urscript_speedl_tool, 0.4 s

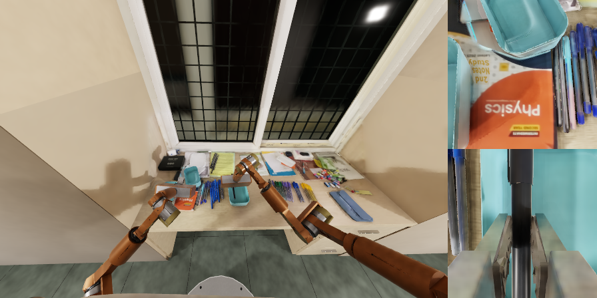R 65 655 448, -3 94 35, 100 0 8, 9. L -206 590 398, 2 74 67, 100 3 -6, 84. Base. Camera 737, 1 63 78, 100 -1 0

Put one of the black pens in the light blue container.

speedl(in_tool([-0.020, 0.012, 0.051, -0.03, -0.02, 0.07]), a=5) # right
rq_move(248) # right
speedl(in_tool([0.000, 0.000, 0.000, 0.00, 0.00, 0.00]), a=5) # left
rq_move(1) # left
set_base([0.000, 0.000, 0.000])
